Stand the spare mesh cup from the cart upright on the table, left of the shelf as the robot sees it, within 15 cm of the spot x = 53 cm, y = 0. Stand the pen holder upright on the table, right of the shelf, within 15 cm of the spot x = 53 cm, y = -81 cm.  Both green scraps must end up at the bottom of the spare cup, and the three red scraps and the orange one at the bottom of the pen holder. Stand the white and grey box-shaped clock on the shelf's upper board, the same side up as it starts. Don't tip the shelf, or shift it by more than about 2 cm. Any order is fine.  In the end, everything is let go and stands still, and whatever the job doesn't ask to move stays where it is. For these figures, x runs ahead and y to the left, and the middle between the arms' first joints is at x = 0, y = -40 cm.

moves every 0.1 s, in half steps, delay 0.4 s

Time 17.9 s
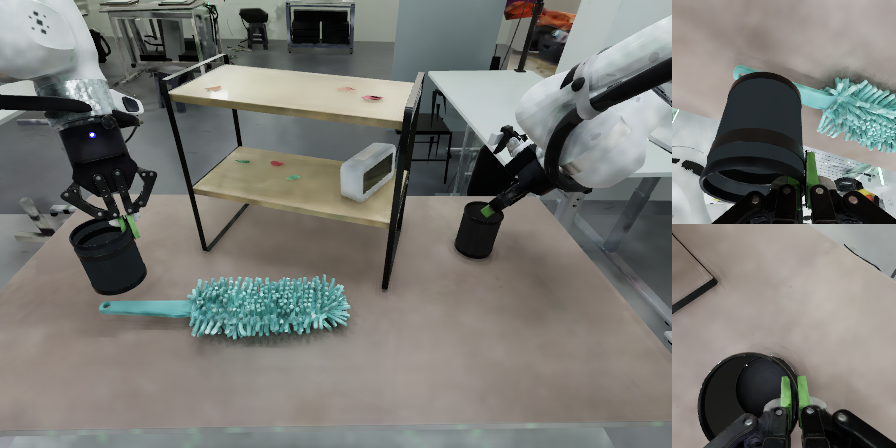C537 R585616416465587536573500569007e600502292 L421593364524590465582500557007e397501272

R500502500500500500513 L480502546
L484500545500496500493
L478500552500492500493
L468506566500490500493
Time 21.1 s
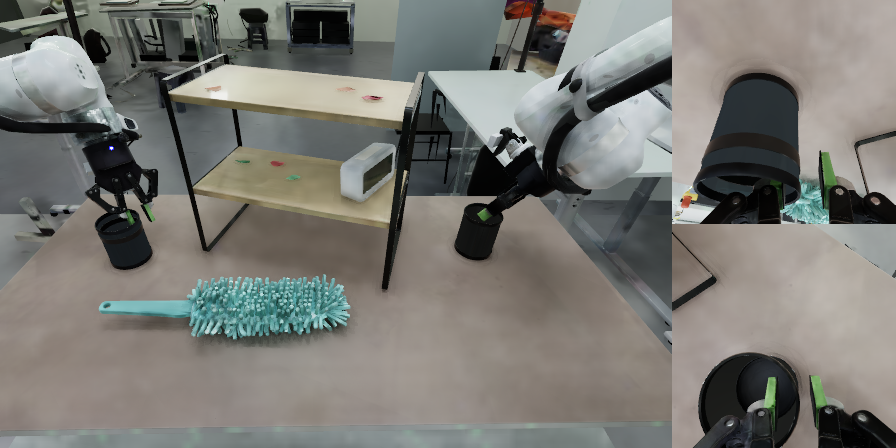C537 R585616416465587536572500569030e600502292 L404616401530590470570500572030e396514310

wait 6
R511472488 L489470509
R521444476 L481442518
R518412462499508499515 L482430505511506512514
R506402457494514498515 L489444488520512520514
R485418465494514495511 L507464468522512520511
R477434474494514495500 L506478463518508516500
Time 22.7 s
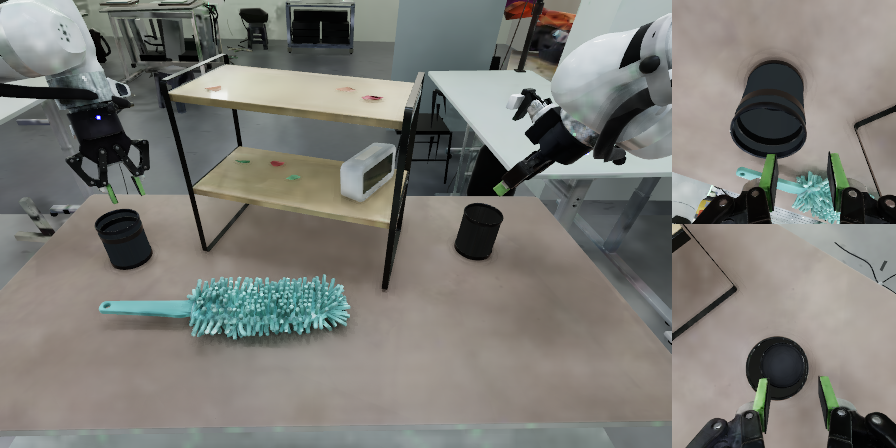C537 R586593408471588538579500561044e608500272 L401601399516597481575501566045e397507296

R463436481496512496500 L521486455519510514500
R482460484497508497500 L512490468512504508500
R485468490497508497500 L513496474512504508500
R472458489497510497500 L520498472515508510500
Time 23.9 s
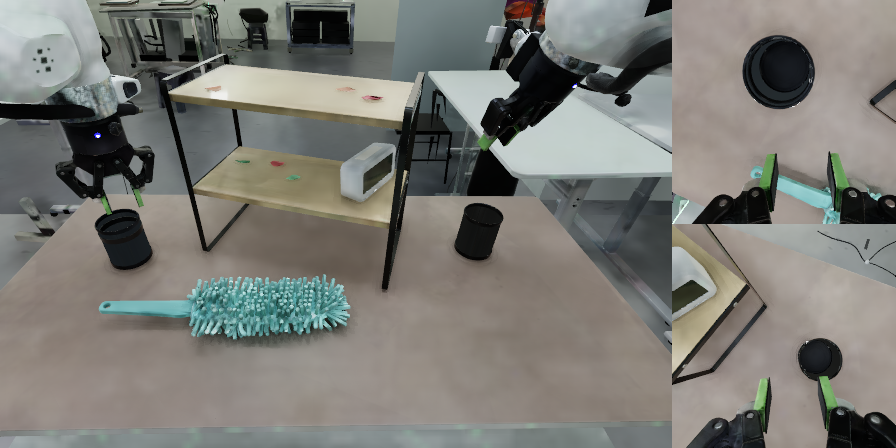C537 R568565400481591537590500544044e605500259 L413594382492599511584501554045e396500261

R454440483496512496500 L559494475520510510500
R477462490497508497500 L530496478512504505500
R481470497497510497500 L531498490512504505500
R468464493496512499500 L551498497517508507500
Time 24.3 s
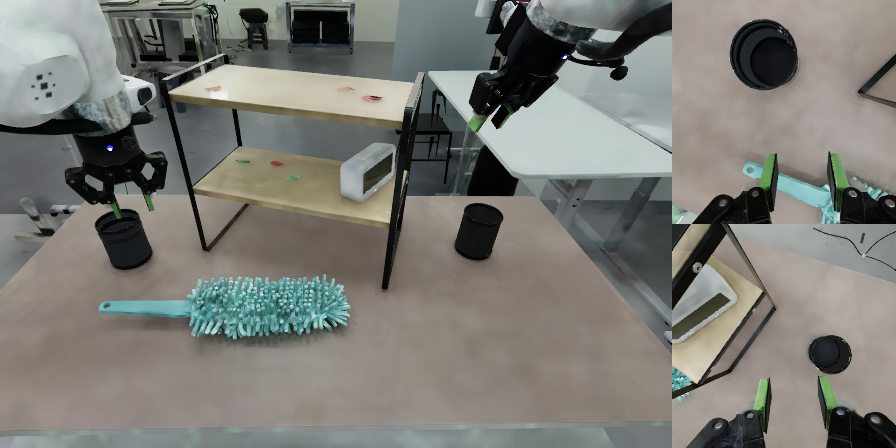C537 R561557397484592536593501538044e604500258 L421593378487597522587501549045e396501252

R451444486494512498500 L569498489520510510500
R474466490497508497500 L535500488512504505500
R476476497497510497500 L534496498513504504500
R461472495496514499500 L551496503517508507500
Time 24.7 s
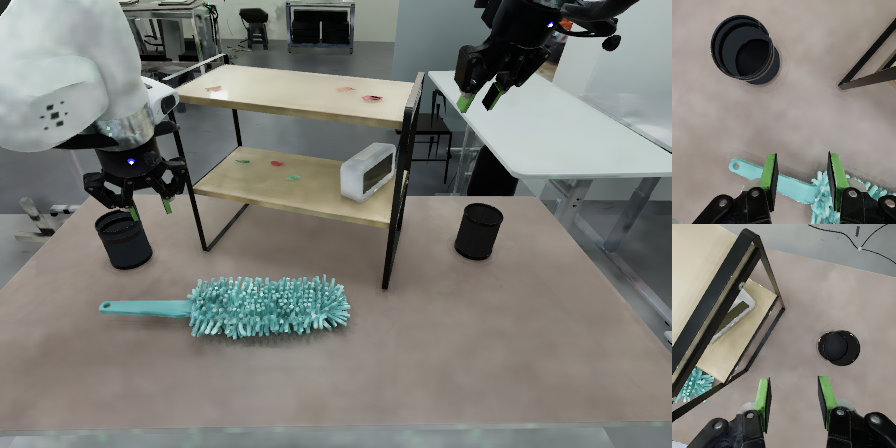C537 R554548395488593535595501531044e602500259 L430591375483593534589500545045e397502246

R443454489494514498500 L572498497522508509500
R470470495497508497500 L538500499512504505500
R469482499497508497500 L534500507513506504500
R453484498496514499500 L551498508519508506500
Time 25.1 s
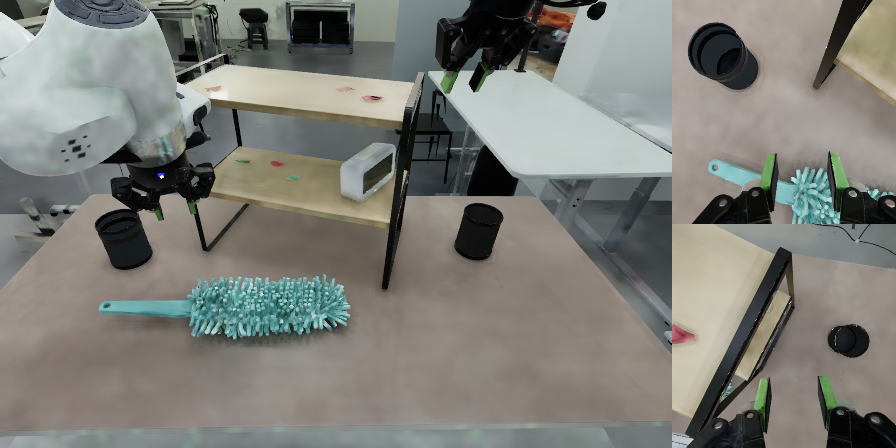C537 R545541393491594533597501524044e600500262 L441590374480587545592500540045e399503244

R432474495494516498500 L573498506522508509500
R463482499497510497500 L539500505512504505500
R466494505497510497500 L536498513511504502500
R452498506496516499500 L550498513517508505500
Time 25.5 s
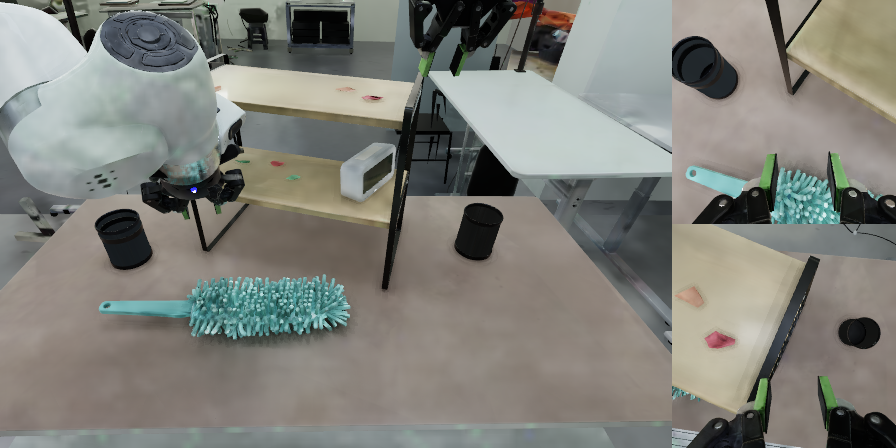C537 R536536392493595531599501517044e597500267 L452589375479580556594500535045e402503244

R427498507494518498500 L571498510523510507500
R450506517494516498500 L565498518524508506500
R471516520496514499500 L559498523524510506500
R483518519499512499500 L554502521520508505500
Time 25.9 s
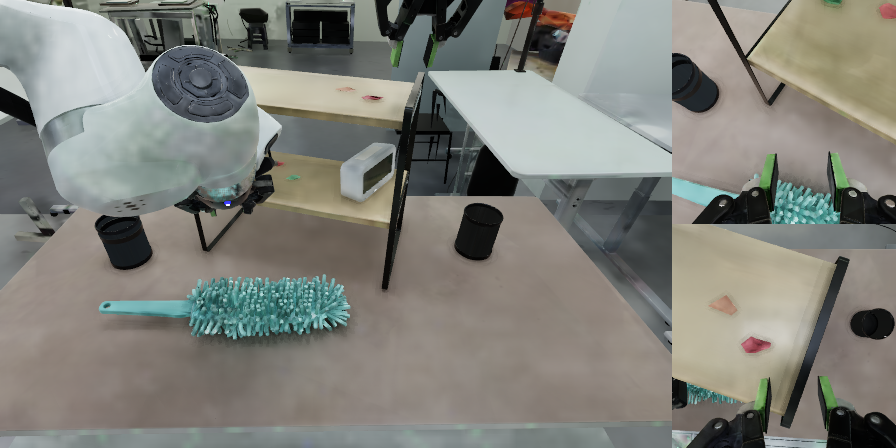C537 R525534391497596529600501508044e593500276 L462588376479572566595500530045e407503246

R489506509 L542500519519506503500
R499496501 L530500521517506505500
R506494500 L527504518516506503500
R506498500 L521504516511506502500
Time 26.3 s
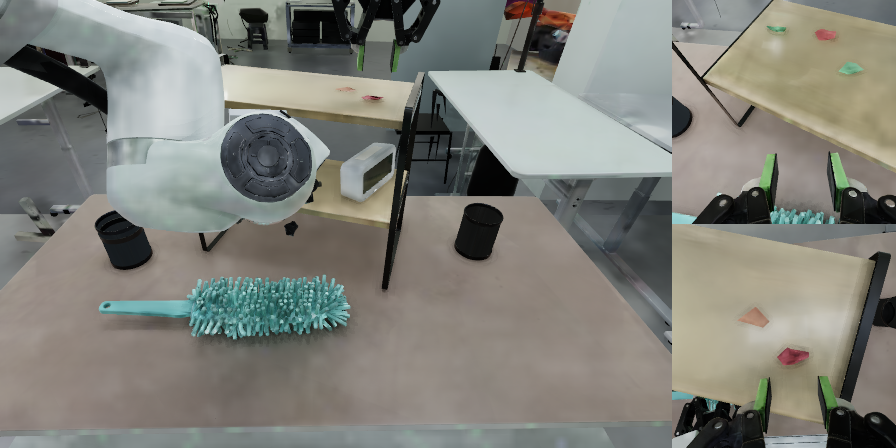C537 R516538395500597525600501499044e589502286 L476588380481559579597500524045e413503250

R506500500 L516500512509504502500
R506500500 L507502507
R504498501 L506502505504502501500
L506504508507504501500
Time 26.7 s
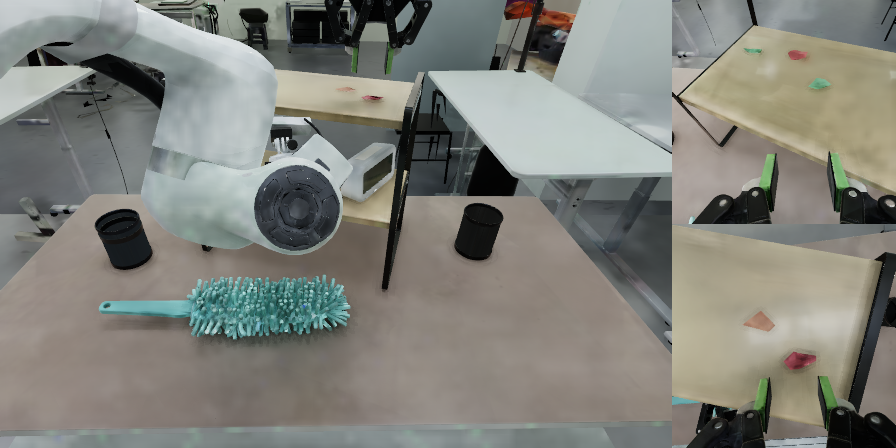C537 R515537395500597526600500498044e588502287 L481588384483549586598500519045e417503255

L509504511508504500500
L509506511507504501500
L506502511506502502500
L502504504
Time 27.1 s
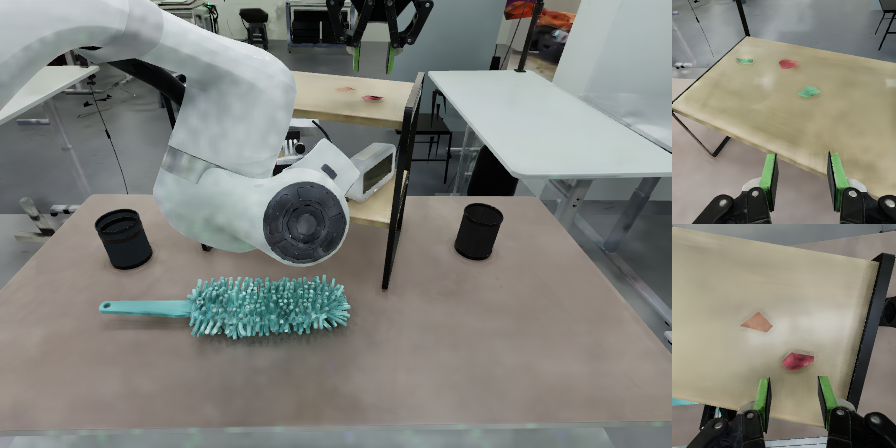C537 R516537395500597526600500498044e588502287 L483587385484545588598500518045e417503258

hold
hold
hold
hold
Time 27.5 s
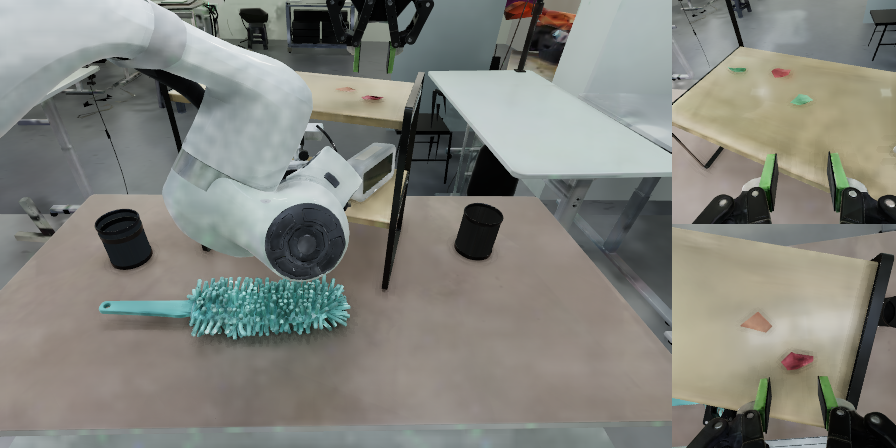C537 R516537395501597526600500498044e588502287 L485588387485541590599500516045e417503261

hold
hold
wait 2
R502524507500498500505 L496504529510500501500
R504546514500494500505 L493506558519498503500
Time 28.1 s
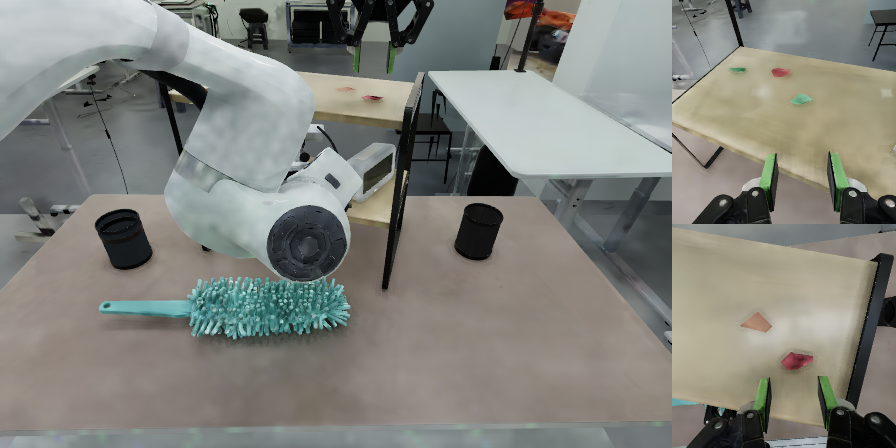C537 R516537395501597526600500498044e588502287 L484588387485541590599500516045e416503265

R502538513 L500510548511498499500
R503524508 L500508551508496500500
R504516504 L497496551516498503500
R505528507499496501500 L499508552516498501500
R500518506 L498510536506498500500
R499506501 L500496524
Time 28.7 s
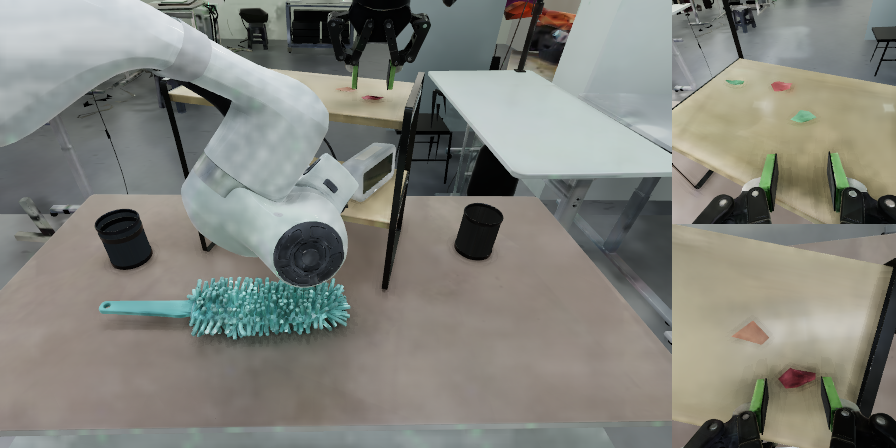C537 R516544397500597526600500500049e589502287 L483589397483532593598500518045e412504280

R499502499 L501492520504500501500
R500504500 L495502530
R500504500 L497506527
R500504500 L501502520
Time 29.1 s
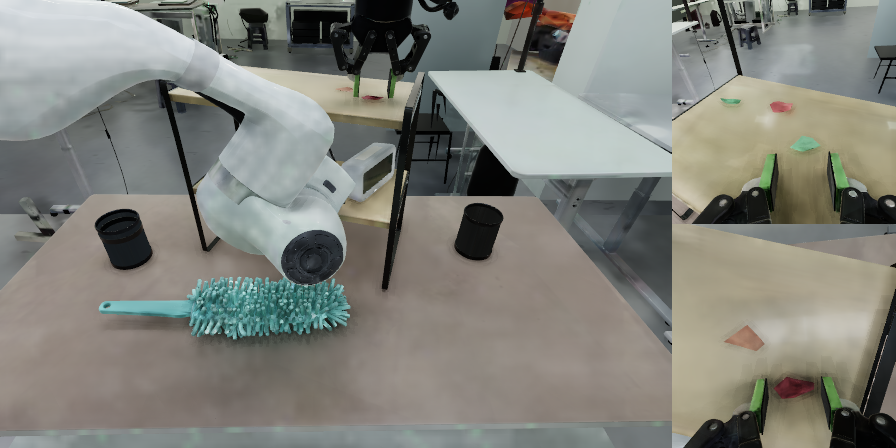C537 R517548399500597526600500501049e589502287 L482590405482525595598499519045e407507294

L501498511
R501506501 L498504511
R500508503 L498506514
R499508501 L501506511
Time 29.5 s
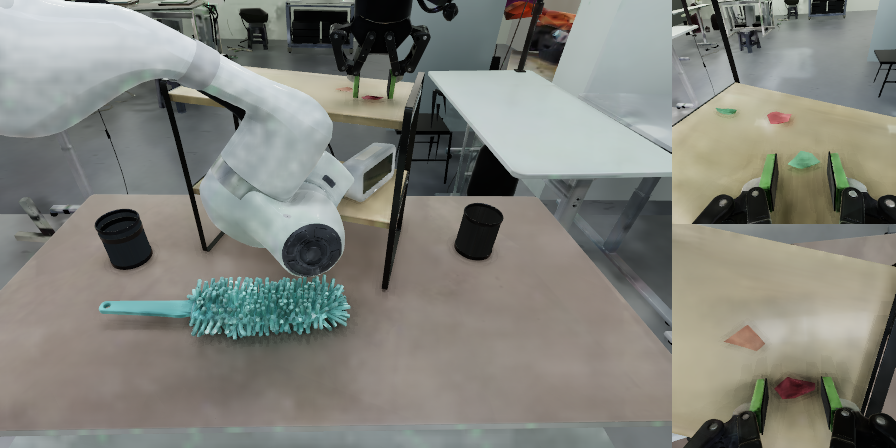C537 R517548399500597525600500501049e589502287 L481590410482524595598499519045e406508298

R499508501 L502506507
R500508500 L500508506
R500508500 L500506506
R500508500 L502504504
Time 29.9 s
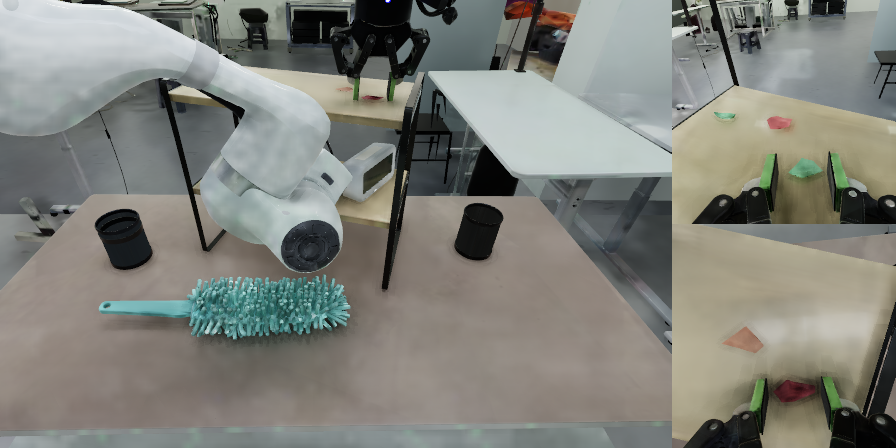C537 R517549399500597525600500501049e589502287 L481591412482525595598499519045e406509299

R500508500 L501504501
R500508500 L501504501
R500508500 L501504501
R500508500 L501504501
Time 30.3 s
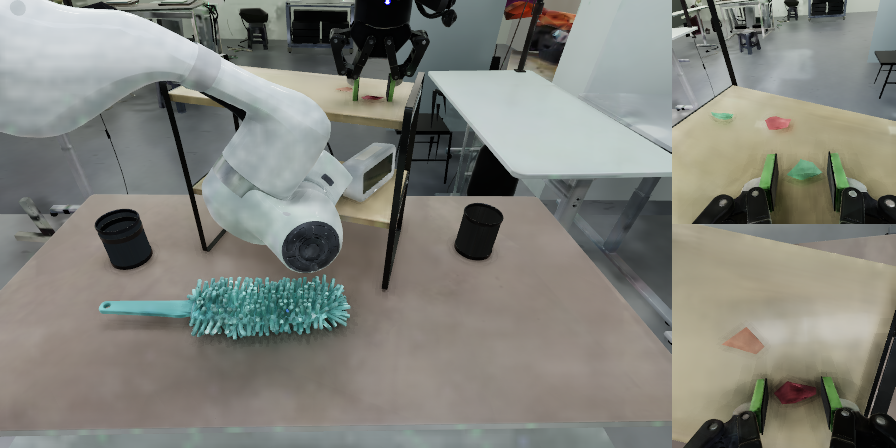C537 R517549399499597526600500501049e589502287 L481591413482524595598499519045e405509300

R500508500 L501504501
R500508500
R500508500
R500508500
R500508500
R500508500
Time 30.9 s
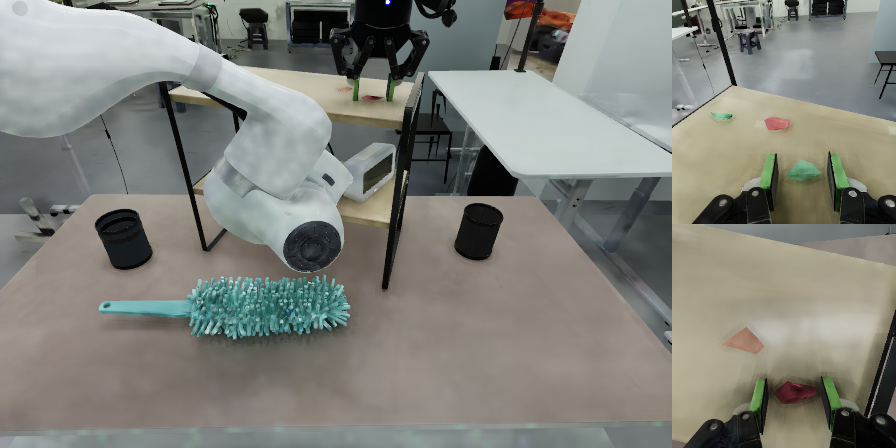C537 R517549399499597526600500501049e589502287 L481591413481524595598499519045e406509301

R500508500
R500504500500500500460 L500504500500500500460
R500500500500500500460 L500502500500500500460
R503502500500500500460 L500504500500500500460
R506504500499500499463 L501504499499500499468
R506504500499500499465 L501504499499500499473
R504504498499500499465 L501504499499500499473
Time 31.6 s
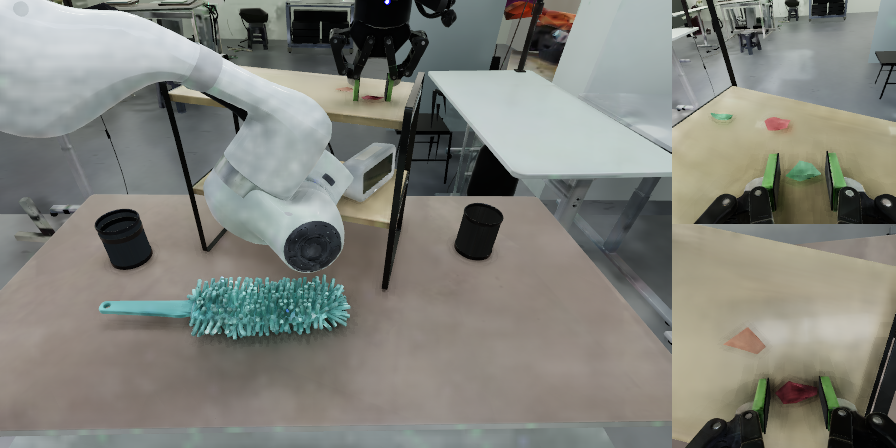C537 R516549399499596526600501502037e589502287 L481591413481524595598499519032e406510301

R503504500499500499466 L501504499499500499473
R503504500 L500504497
R503504500 L500504497
R503504500 L500504497
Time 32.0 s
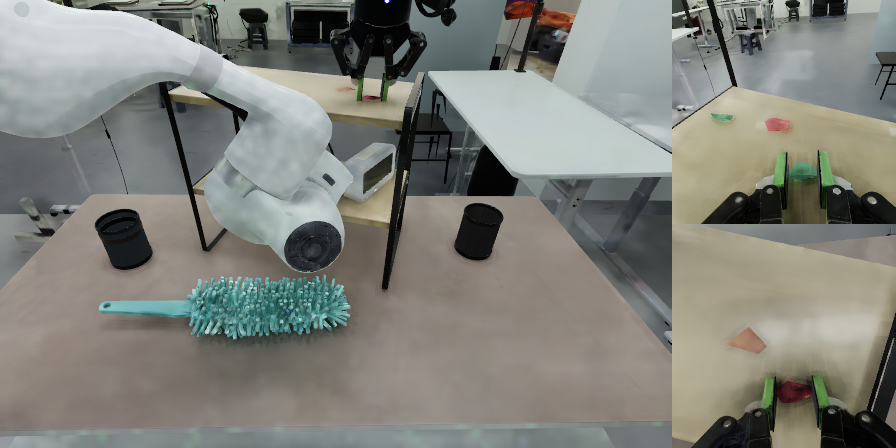C537 R516549399499597526600501501034e589502287 L481591413481524595598499520027e406510301

R503504500 L500504497
R503504500 L500504497
R503504500 L500504497
R503504500 L500504497
R503504500 L500504497
R503504500 L500504497
R503504500 L500504497
R503478500 L502498491
R503454500 L503492484
R520436502 L506492460
R540440498 L507492442499500501490
R544456499 L507492444
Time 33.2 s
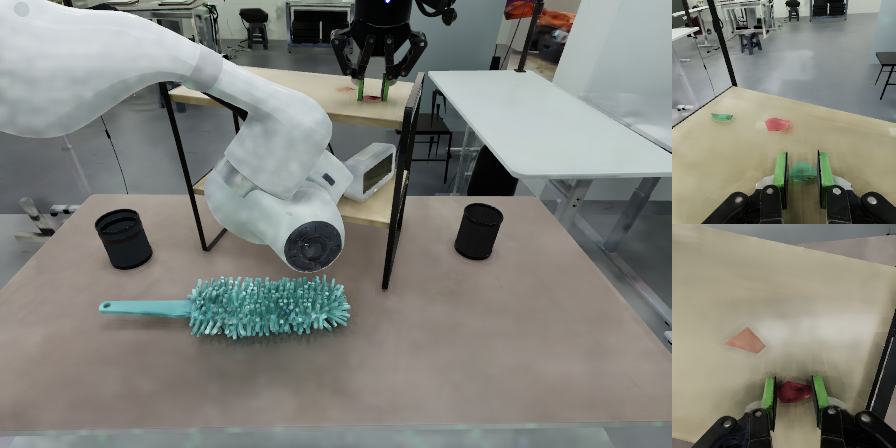C537 R517549399500597525600500501034e589502287 L481591413481524595598499520027e406509300

R547472496500498503490 L507488444493500499490
R554488497 L505484440486500498490
R565492496 L507480429483500498490
R538492496 L503482449492498500490
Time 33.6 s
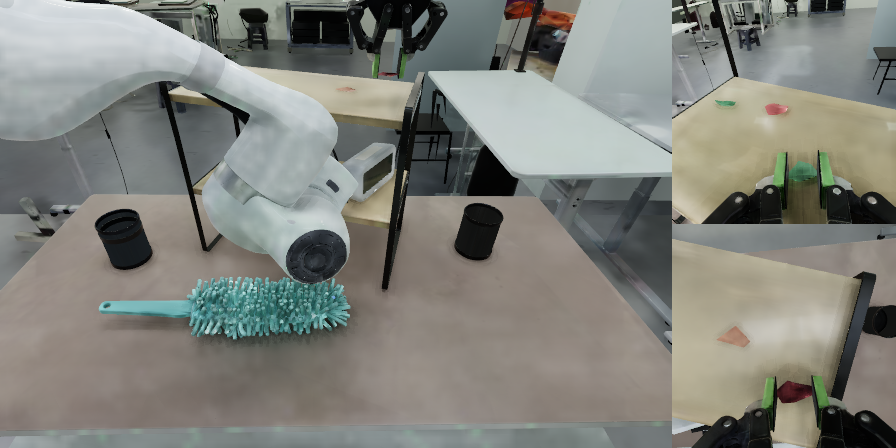C537 R525538399500597525600499501033e590501285 L483591403482526595598499519027e409506291

R535504497501498501490 L490488457487496499490
R548518500 L479494454479494497490
R568520502500498503490 L480480442479494497490
R557526500 L459486450481492497490
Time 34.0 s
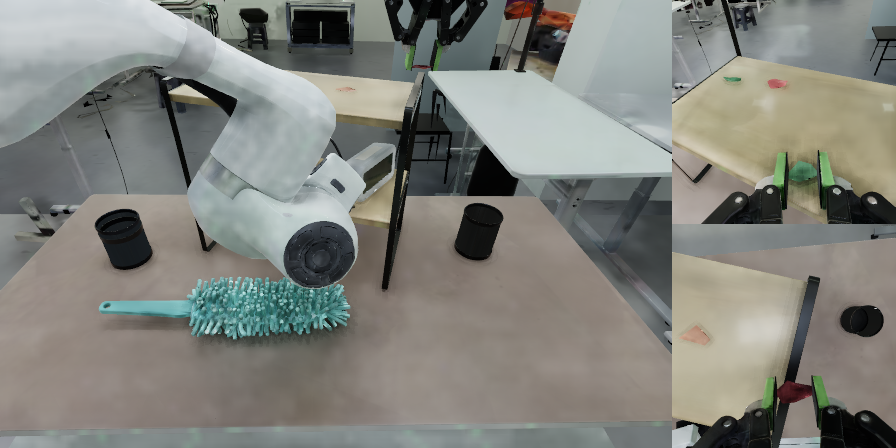C537 R536536398500597524600500502033e593500280 L486588391483536592598499518027e415503271

R543536500 L432500471479490497490
R539546505 L421498489480492495490
R524524503 L455494487489496498490
R523524502501498501490 L455492487490496499490
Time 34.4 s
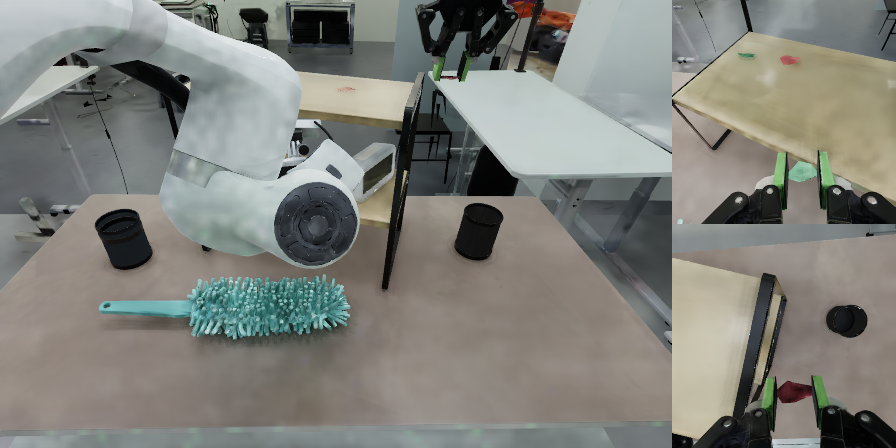C537 R549542398500597523600500503033e596500275 L481588380480550584597499523027e417503254

R527534503 L439496494487494496490
R537550506 L419496498484494497490
R522530506 L449494494491498498490
R517528502 L453496493491496498490
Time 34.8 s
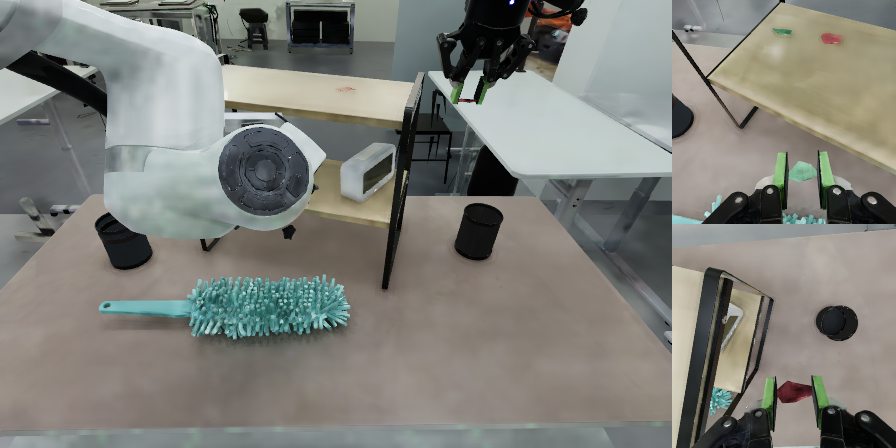C537 R555550399500597523600499504033e597499271 L470588378479561577596499528027e412504247

R523538504503498503490 L439496496487494496490
R533554508 L422498500484494497490
R520532507 L450494499491498498490
R516526503 L454496497491496498490
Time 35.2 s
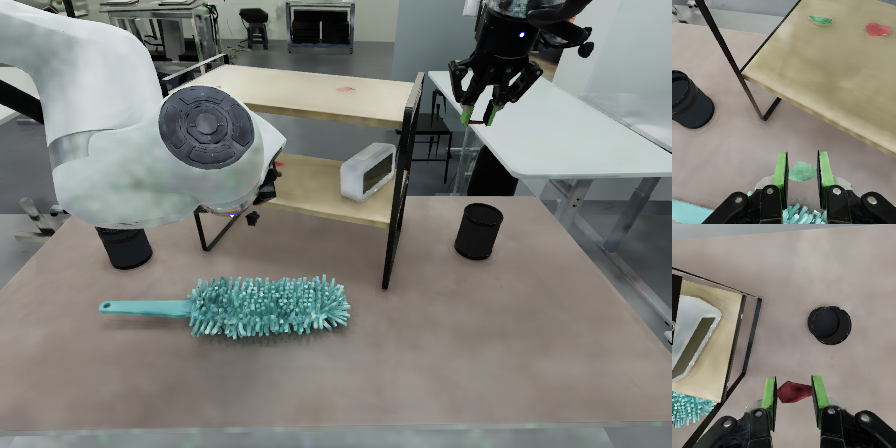C537 R562559399500597523600499504033e598499270 L457589378478568570595499531027e408504244

R523536504501498501490 L439498499488494495490
R530556508 L422496506486494495490
R518534510 L451496501491498498490
R513530509 L456496501491498498490
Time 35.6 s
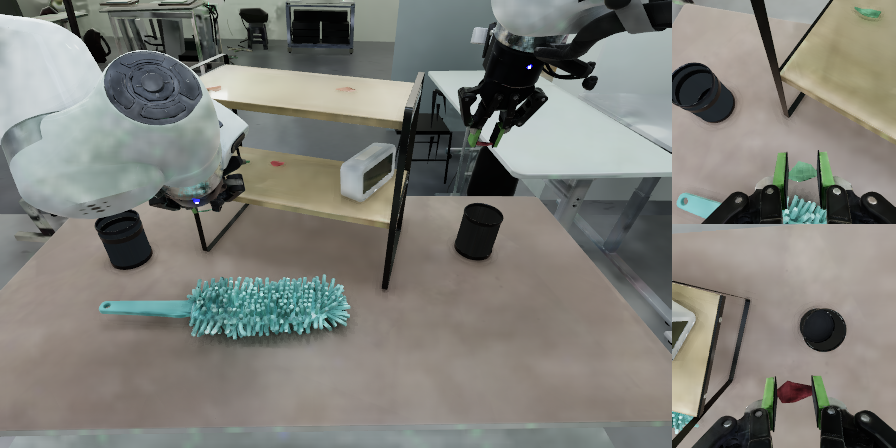C537 R567569400499597523600500504033e599499270 L445590379477575562594499535027e404503243

R519538509 L442500502488494495490
R528558511501498501490 L424500507485494492490
R515538510 L452498506490498496490
R511530512 L459500509490496496490
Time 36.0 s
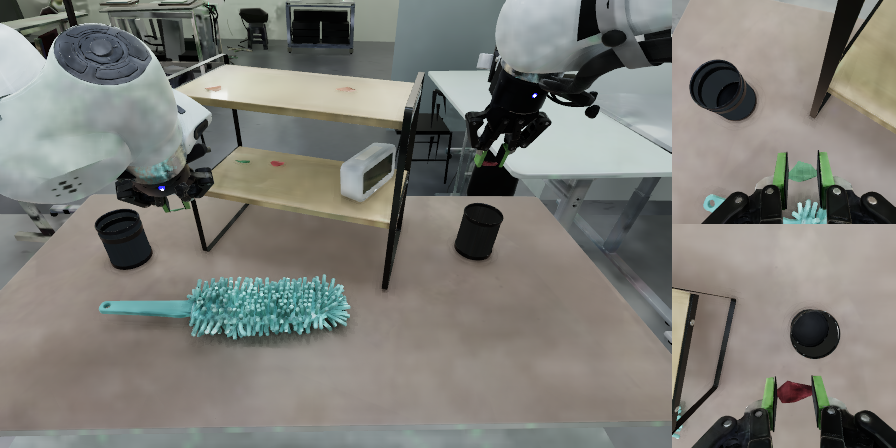C537 R573579401499597522600500505033e599499271 L433591380478581554592500538027e400503243

R513538512 L448502516487494494490
R519560514 L430504521484494491490
R512540513 L455500514488496495490
R503520511 L463504515488496495490
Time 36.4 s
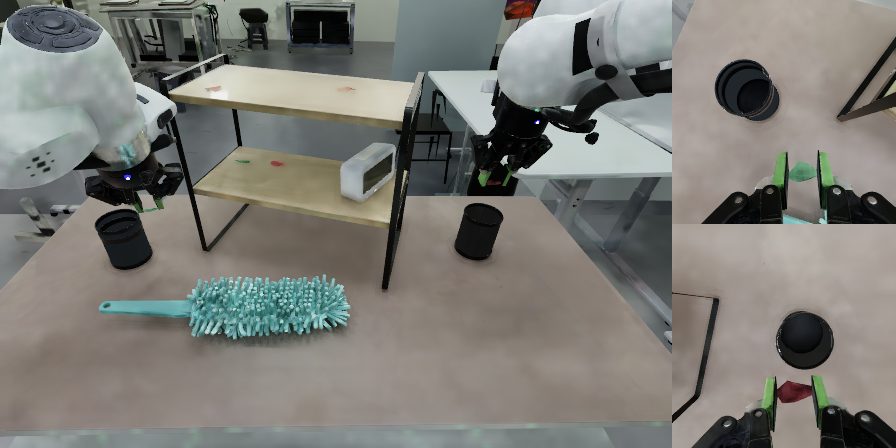C537 R577589402499598522600500506033e599499274 L421592382479587545591500542027e398502246

R502514510 L458510517487494494490
R505522510501498501490 L447514523485496492490
R502518510 L466508518490496494490
R500506508 L481500510493498496490
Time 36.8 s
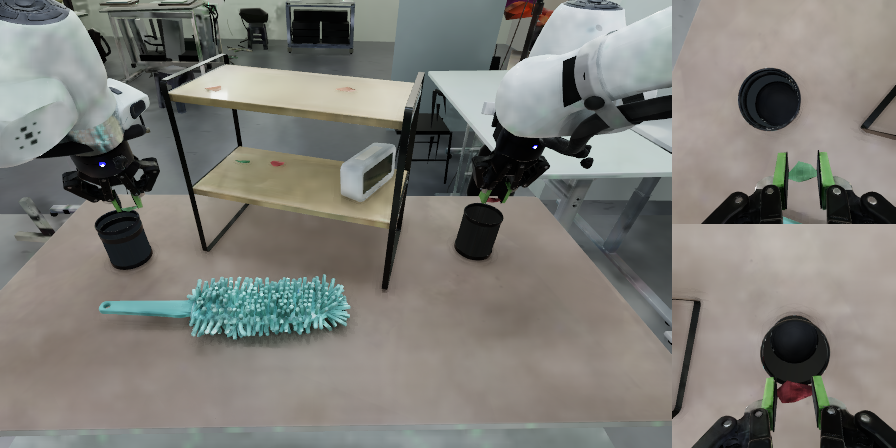C537 R581599404499598522600500506033e599500278 L410594385482592535589500546027e396501252

R498498506 L483502507494498498490
R498496506 L488506508496498496490
R496494507 L491506508496498496490
R498494506 L492502506496498496490
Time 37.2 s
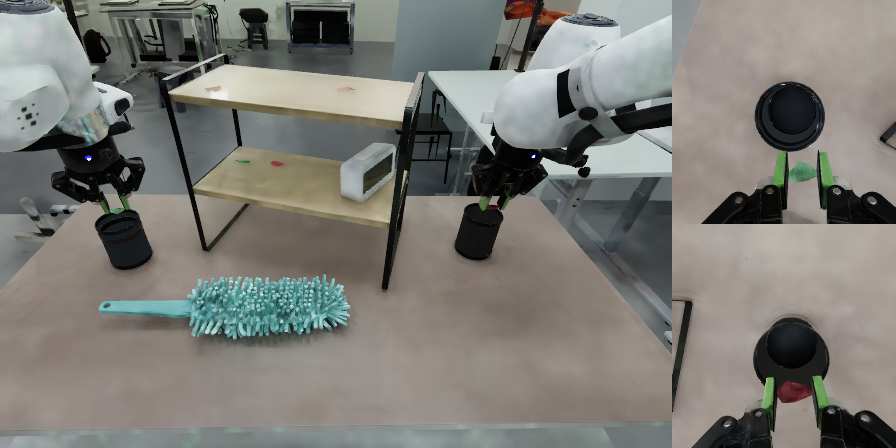C537 R582604404498598521600500507033e599500280 L401598389485595527587500549027e396500260

R497496503 L492500503
R499496501 L492500506497500497490
L492502506497498497490
L493500505
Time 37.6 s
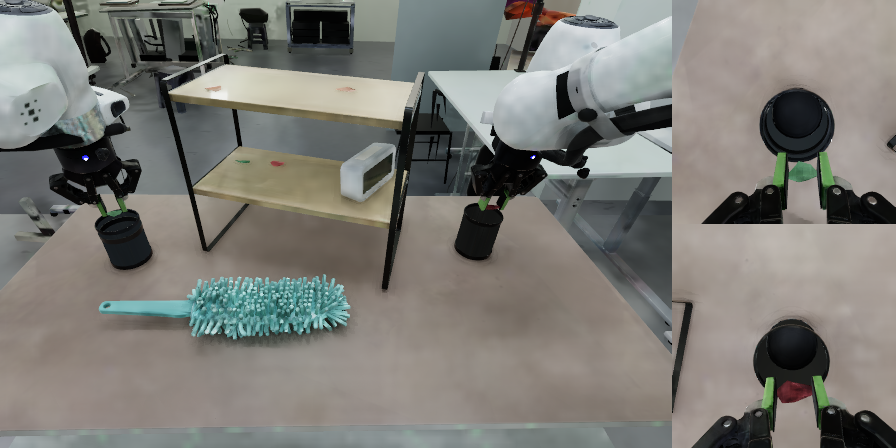C537 R581604405498597522600500507033e599500280 L399601390487597522586500551027e396500264

L497496500
L500492500
L500490500
L500490500
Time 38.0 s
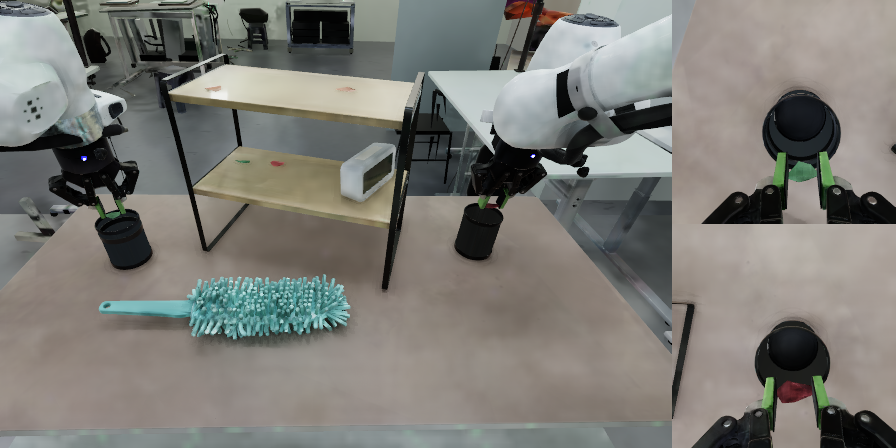C537 R581603405498597522600501507033e599500280 L397603391488597520586500552027e396500266

L500492500
L500492497
L500494497
L500496497
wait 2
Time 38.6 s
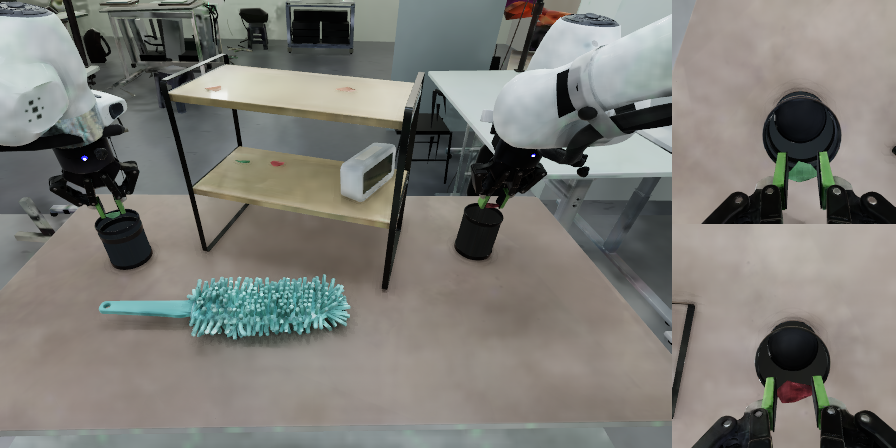C537 R581603405498597523600501507033e599500280 L397602392488597520586499552027e396500267

hold
R499520504 L495516509497500500490
R496536507 L491532519
R496532510 L493528520
R498524511 L497522516
R500520508 L496518507
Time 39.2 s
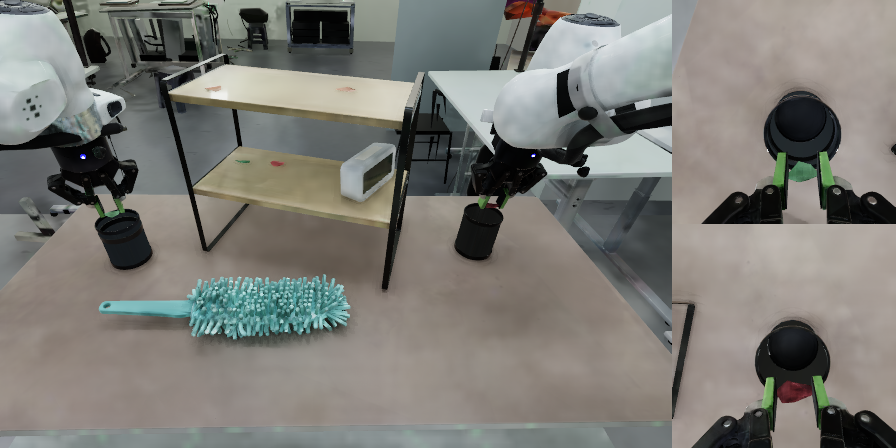C537 R581604405498597522600501507033e599500281 L397603391488597520586500552027e396500267

R500526508 L495526509
R500522508 L495522509499500499490
R500512506 L498514506
R500512506 L498510506
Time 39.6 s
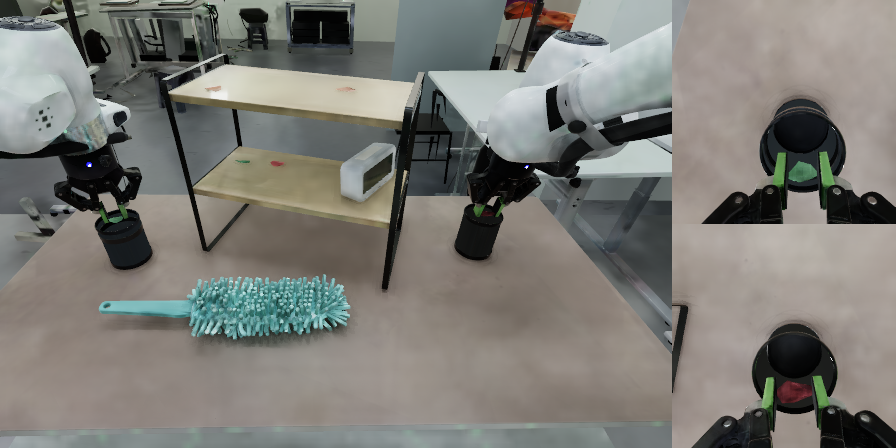C537 R581610406498597522600501507033e599500284 L396608394488598519586500552027e396501272

R502516507 L498516506
R500518508 L496516507
R502516507 L498516506
R500510506 L499510504
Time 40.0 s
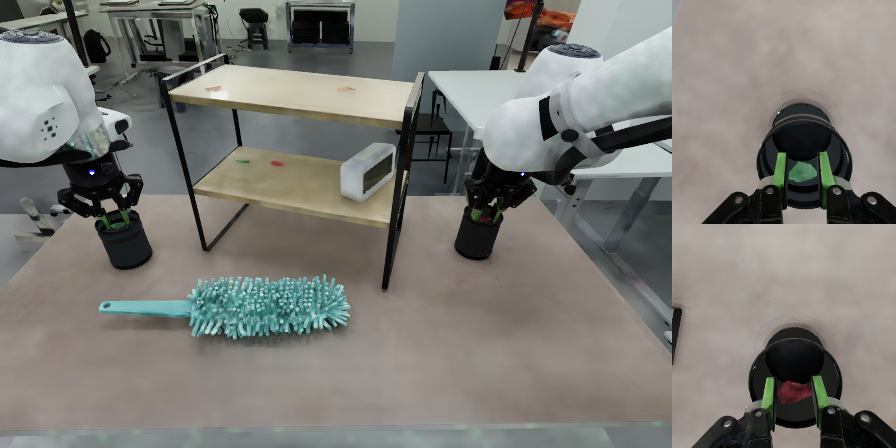C537 R581613407498597522600501507033e599501287 L395612395489598518586500552027e396501275

R502506504501502499514 L499506504501500501514
R500502503501502499507 L497502503501500501507
R500502503501500499507 L499502501501500501508
hold
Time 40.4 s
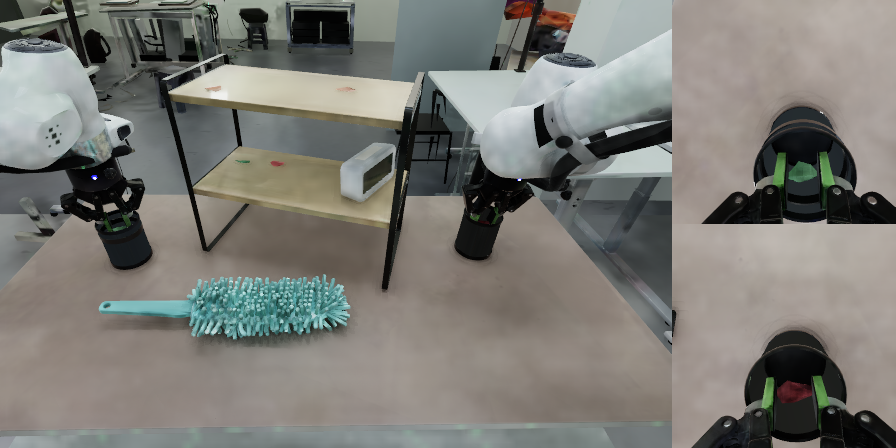C537 R581616407498597522600501507033e598501288 L395615395489598518586500552027e396501276

hold
hold
hold
hold
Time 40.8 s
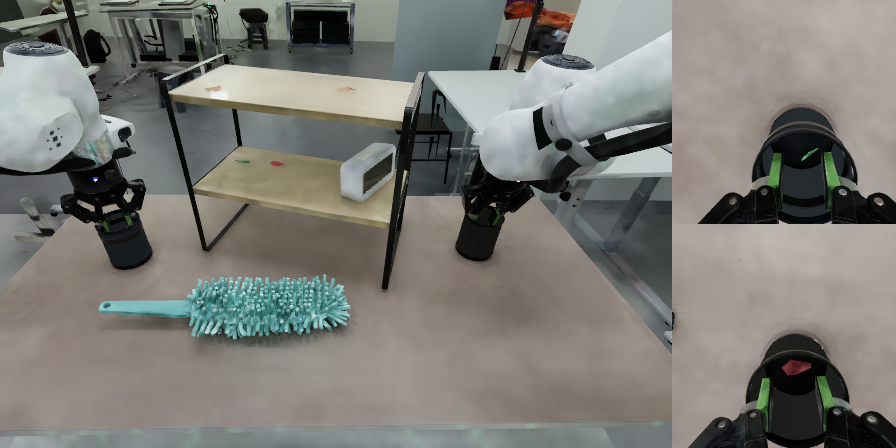C537 R581616408498597523600500507040e598501289 L395615395489598519586500551035e396501277

hold
hold
hold
hold
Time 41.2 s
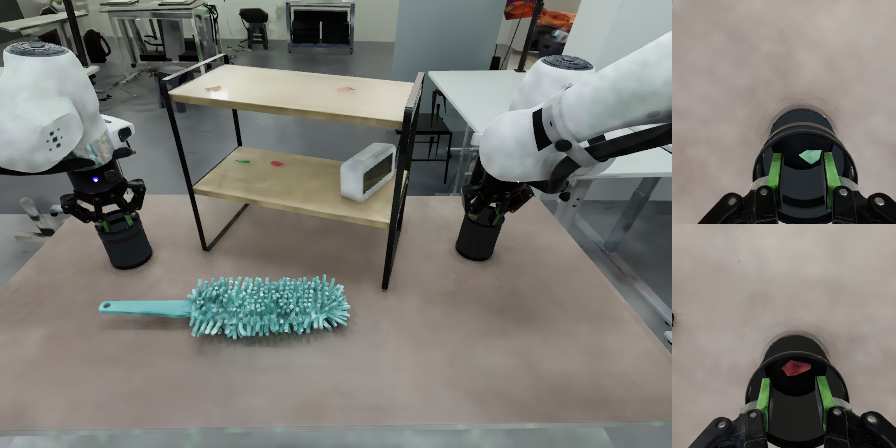C537 R581616408498597523600500507040e598501288 L395615396489598519586500552035e396501276

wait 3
R501468493 L502468494
R501434484 L508436488
R497400473497502500508 L515414474497488500508
R491392471497504500508 L522418466497478500508
R483410480499502501505 L525450472499478501505
R479430484500502500500 L521472476500478500500
R477440487 L521486476500476500500
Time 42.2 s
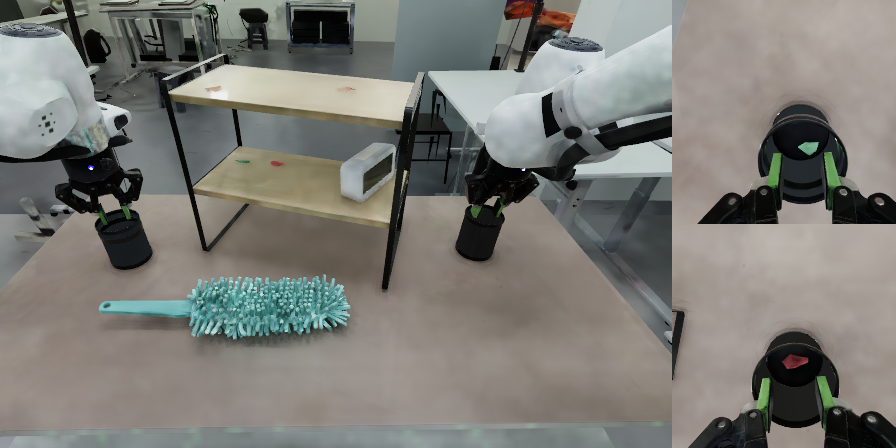C537 R581604406499597523600500506043e599500282 L396604393488598519584500555037e396501271

R484460491 L515488484500486500500
R484456491499502501500 L523484477502486504500
R478450491500504500500 L531484471502480504500
R470430489 L543480464503478505500
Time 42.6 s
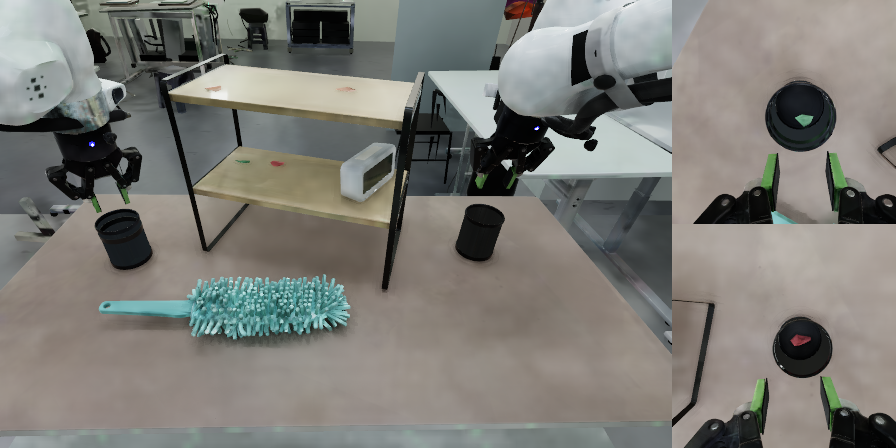C537 R577588403499597523600500504049e599499273 L401597388485598516572500569043e397500264

R481454488 L526484477503486503500
R484462491499502501500 L530490481505492507500
R474452493 L548490479506492511500
R464430489500504500500 L569484471509492514500
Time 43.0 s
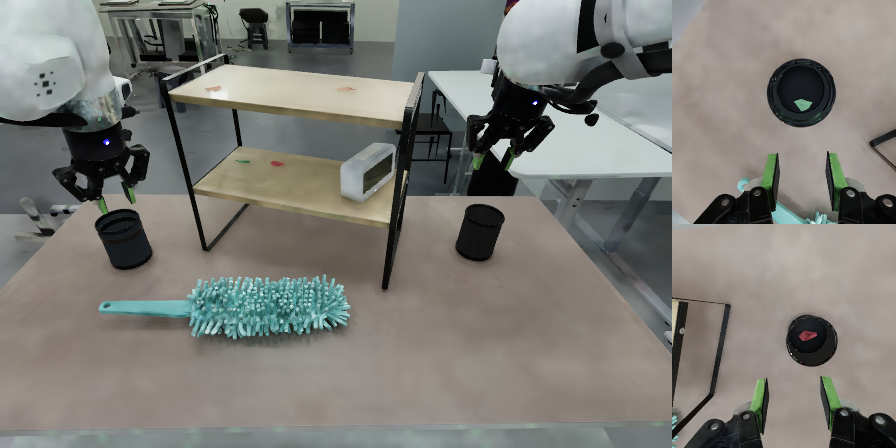C537 R572576402500597524600500502049e599499270 L408593383481597515563500578043e398500260

R477454490 L540488479506494508500
R480464493 L531494493506502511500
R473454494 L541496502509508514500
R461434492499502501500 L564492498512510516500
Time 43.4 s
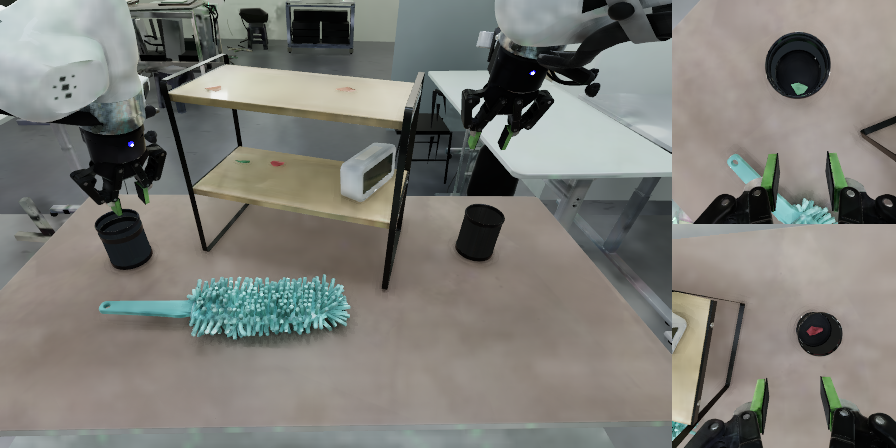C537 R567565400500597524600500500049e599499269 L418591379474595519558500581043e399501256

R477458493 L537494498506506511500
R476466497499502499500 L523496504508508509500
R466458496500504500500 L528496511509512511500
R453438493 L539498508512514513500
